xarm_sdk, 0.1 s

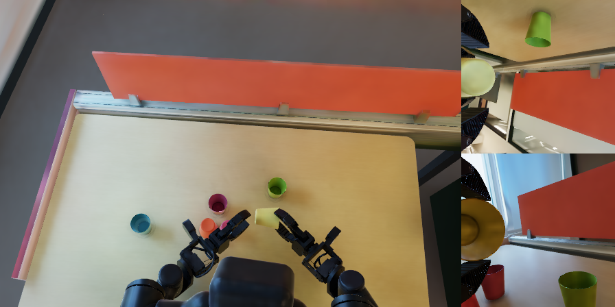R 368 -107 210, 70 70 -13, -18 0 -98, 76. L 354 -6 214, 70 -71 -13, 18 0 98, 76. Camera 16 43 1495, 41 2 -91, 7 -100 1
right.set_servo_cartesian([367.8, -107.0, 209.9, -97.5, 7.2, -45.7])
right.set_gripper_position(612)
left.set_servo_cartesian([353.5, -5.6, 214.0, 97.4, 7.2, 45.4])
left.set_gripper_position(618)

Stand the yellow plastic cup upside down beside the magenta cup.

right.set_servo_cartesian([367.8, -106.9, 209.9, -97.4, 7.2, -45.7])
right.set_gripper_position(504)
left.set_servo_cartesian([359.6, -24.9, 212.1, 97.4, 7.2, 44.8])
left.set_gripper_position(623)
